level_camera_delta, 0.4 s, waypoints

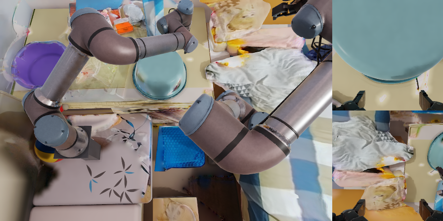R 451 605 609, 1 88 47, -100 1 -1, 87. L 98 1061 814, 0 100 0, -61 1 79, 88. Camera 1217, 1 93 36, 100 -1 0

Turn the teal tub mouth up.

L502512499500500500500
